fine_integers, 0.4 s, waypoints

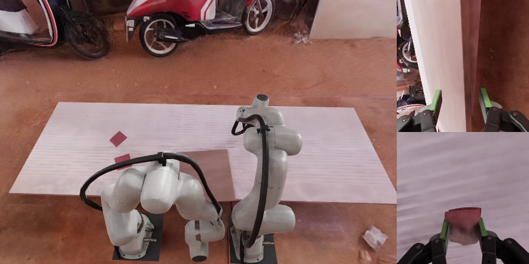R 632 -382 54, -1 1 -100, -17 -98 0, 45. L 147 -20 14, 87 7 -48, -48 -3 -88, 60. Camera -195 -36 1254, 56 1 -83, 3 -100 0
63155,-38243,5417,-31246,2737,170,4508,14695,-2030,1361,-16110,15006,-8800,5967

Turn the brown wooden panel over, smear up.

61479,-40542,6086,-31431,730,29,486,15970,-1010,400,-16379,15077,-8690,5992
